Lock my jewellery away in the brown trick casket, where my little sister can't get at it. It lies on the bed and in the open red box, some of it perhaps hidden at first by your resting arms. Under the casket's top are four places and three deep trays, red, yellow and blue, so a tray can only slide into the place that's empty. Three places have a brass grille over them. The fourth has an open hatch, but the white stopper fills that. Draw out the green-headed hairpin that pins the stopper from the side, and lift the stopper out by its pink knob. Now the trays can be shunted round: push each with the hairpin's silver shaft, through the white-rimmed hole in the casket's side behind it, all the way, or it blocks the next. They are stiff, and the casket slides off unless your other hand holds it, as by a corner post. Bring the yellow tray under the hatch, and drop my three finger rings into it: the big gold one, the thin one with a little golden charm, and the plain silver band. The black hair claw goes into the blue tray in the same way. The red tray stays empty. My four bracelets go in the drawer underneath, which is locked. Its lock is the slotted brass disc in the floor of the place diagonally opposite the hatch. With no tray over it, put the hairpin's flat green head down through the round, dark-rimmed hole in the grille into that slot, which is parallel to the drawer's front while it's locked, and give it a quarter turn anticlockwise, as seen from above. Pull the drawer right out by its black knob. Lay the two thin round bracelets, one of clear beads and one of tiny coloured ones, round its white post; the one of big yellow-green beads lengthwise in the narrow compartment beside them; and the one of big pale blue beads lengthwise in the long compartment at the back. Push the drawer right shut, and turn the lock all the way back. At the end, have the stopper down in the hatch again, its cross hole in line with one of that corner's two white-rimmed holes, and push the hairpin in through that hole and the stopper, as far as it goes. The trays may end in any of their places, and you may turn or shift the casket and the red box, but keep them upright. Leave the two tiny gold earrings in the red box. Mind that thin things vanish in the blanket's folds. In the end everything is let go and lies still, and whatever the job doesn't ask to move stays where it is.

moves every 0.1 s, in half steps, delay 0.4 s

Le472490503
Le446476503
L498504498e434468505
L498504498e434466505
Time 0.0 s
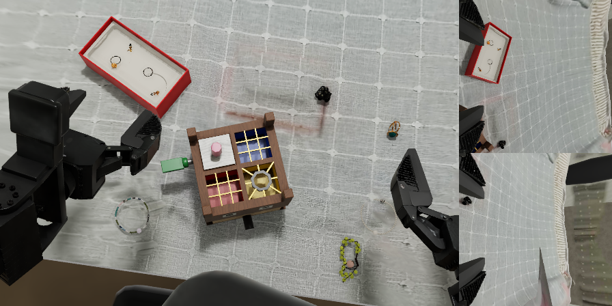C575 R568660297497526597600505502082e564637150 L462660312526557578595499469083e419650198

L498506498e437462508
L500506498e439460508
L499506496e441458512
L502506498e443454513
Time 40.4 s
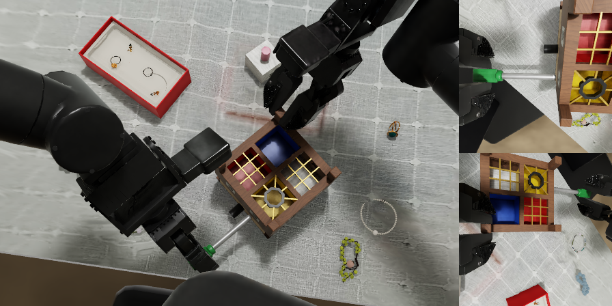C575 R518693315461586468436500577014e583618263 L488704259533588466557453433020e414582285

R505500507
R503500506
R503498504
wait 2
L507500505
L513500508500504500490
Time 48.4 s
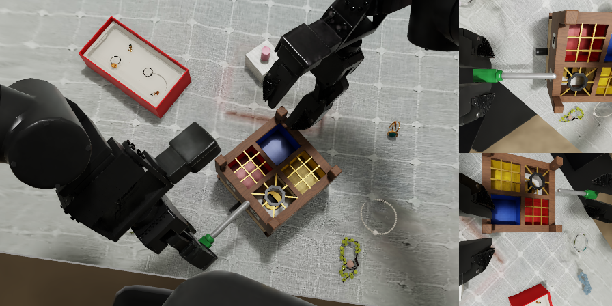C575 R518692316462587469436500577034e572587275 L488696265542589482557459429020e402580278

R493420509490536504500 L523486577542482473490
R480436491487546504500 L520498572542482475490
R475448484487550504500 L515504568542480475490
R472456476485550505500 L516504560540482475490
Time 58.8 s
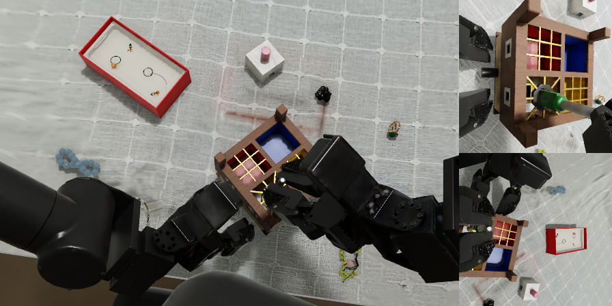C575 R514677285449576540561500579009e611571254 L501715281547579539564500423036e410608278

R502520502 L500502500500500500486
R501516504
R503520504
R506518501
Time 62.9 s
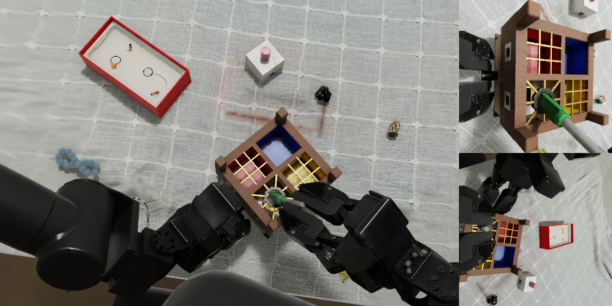C575 R519676279445567550566497575009e621578243 L501715281547579539564499423015e409608278

R495494507
R495494507
R495494507
R495494505
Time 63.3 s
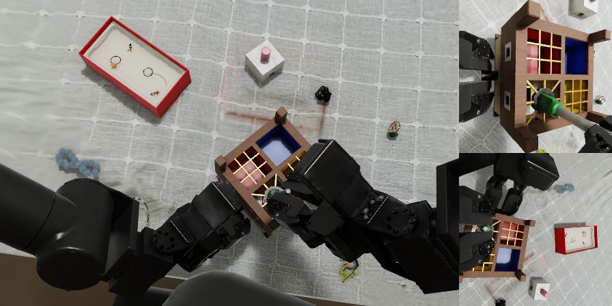C575 R516678282455581538564500577009e610569255 L501715281547579539564500423015e409608278

R495494505
R497496505
R497496505
R497494505
R497494505
R495496505
R495496505
R497496505
R497494505
R497496505
R495496505
R495496505
R497496505
R497494505
R497494505
R496496503
R494496503
R494496503
R497496505
R495512505
R495528505
R496536503
R498534502
R498528502
R500522500
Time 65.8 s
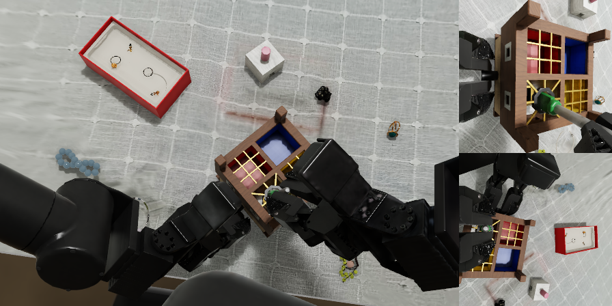C575 R516679283455581538564500577009e609570256 L501715281547579539564500423015e409608278

R500518500
R504522497
R505520495
R509518492
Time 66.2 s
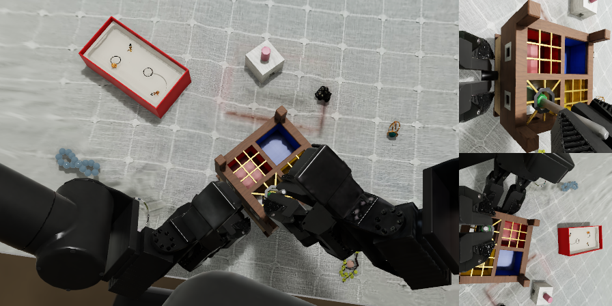C575 R515685283454580539564500577009e608575258 L501715281547579539564500423015e409608278

R509516492
R500500500500500500492
R500500500
R502500500
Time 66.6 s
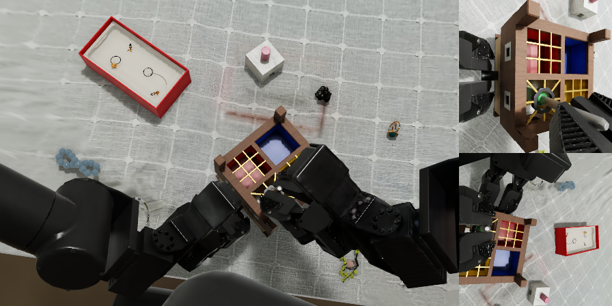C575 R514685284453579540564499577009e608576258 L501715281547579539564500423015e409608278

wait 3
R504482497
R503464495498500498492
R500452498
R494446501500498500492 L491506506
R488440500 L481514505
R496446499500500500492 L488508504
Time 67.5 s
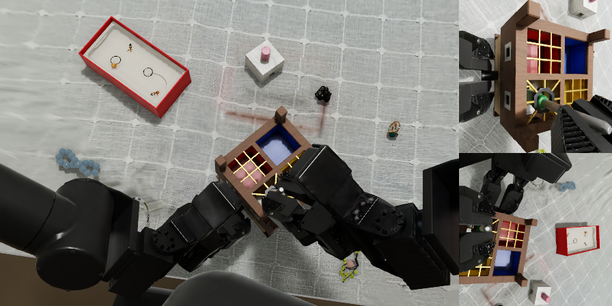C575 R515684283454580539564500577009e608574257 L502715281548579539564499423015e409608278

R498468500 L496502503
R496486503 L496502503
R499496506 L496502503
R499496506 L496502503
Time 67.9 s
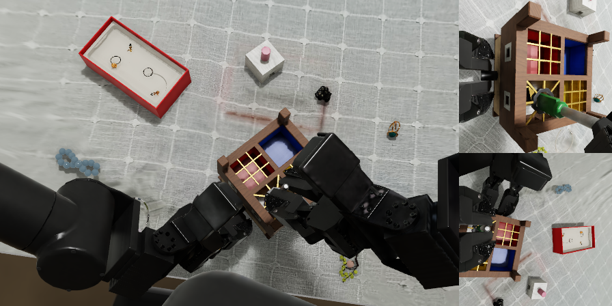C575 R515675283455581538564500576009e610567255 L502715281548579539564499423015e410608278

R499496506 L496502503
R499496506 L496502503
R499496506
R499496506
R499498504
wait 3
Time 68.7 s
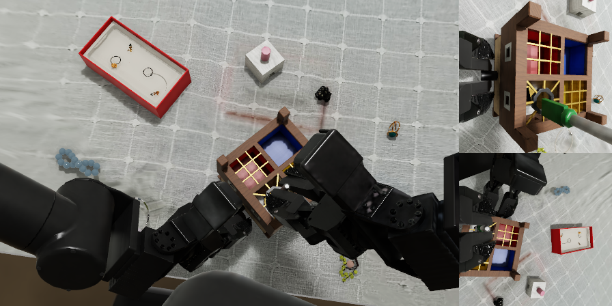C575 R515672282455581537564501577009e609564254 L502715281548579539564499423015e410608278

R496502515488504490492
R490504528476508478492
R480500540476502476492
R480504538476498478492
R490508526488500486492
R495508519
R499510504
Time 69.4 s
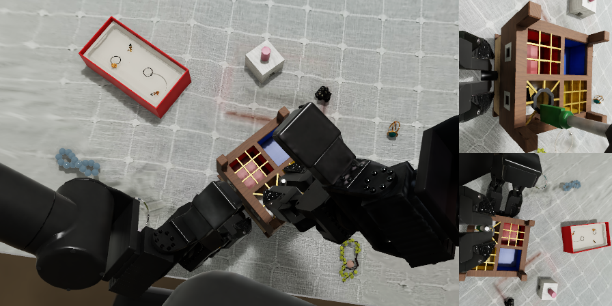C575 R514674284465589527567504574009e601560259 L502715281548579539564499423015e409608278

R498508502
R499504504
R497502505
R505504493512500510492
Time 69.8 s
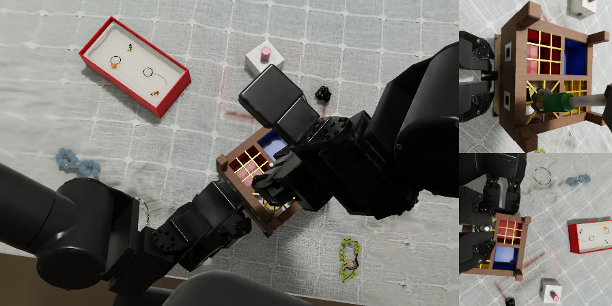C575 R512675288472594520567504574009e590556265 L501715281548579539564499423015e409608278

R513506482524500520492
R521510466526502524492 L505500493
R522512462526500524492 L505498491
R516510471512502514492 L505498493
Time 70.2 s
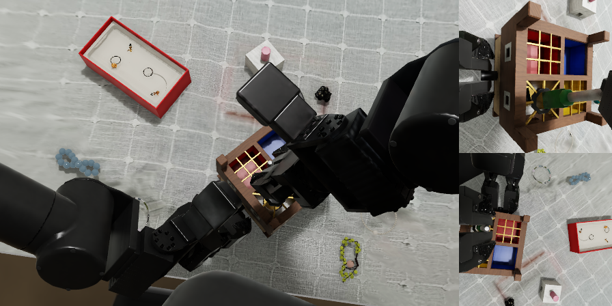C575 R512675290471593522567503574009e591557264 L501715282547579539564500423015e409608278

R509508482 L505498493
R501504492 L503500493
R501504494 L503500495
R501504494 L503498495
